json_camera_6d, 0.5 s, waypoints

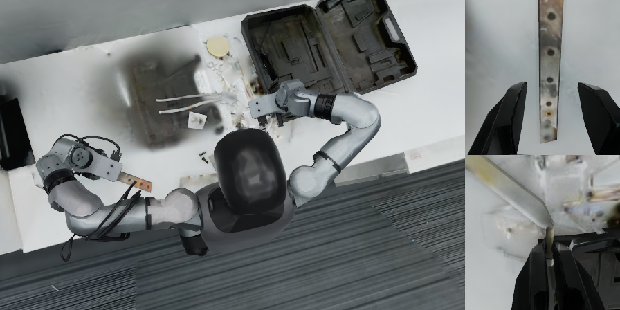R 118 -122 981, -17 19 97, -22 -96 15, 5. L -354 37 907, 6 26 96, -35 91 -22, 42. Camera 1023, 14 -17 -97
{"right": {"position": [0.118, -0.122, 0.981], "rotation": [-0.961, 0.190, -0.203, -0.222, -0.963, 0.152], "gripper": 0.005}, "left": {"position": [-0.354, 0.037, 0.907], "rotation": [0.933, 0.327, -0.148, -0.353, 0.909, -0.221], "gripper": 0.042}}

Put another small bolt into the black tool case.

{"right": {"position": [0.215, -0.177, 1.014], "rotation": [-0.960, 0.216, -0.177, -0.242, -0.960, 0.139], "gripper": 0.000}, "left": {"position": [-0.354, 0.037, 0.907], "rotation": [0.933, 0.327, -0.147, -0.354, 0.909, -0.222], "gripper": 0.042}}
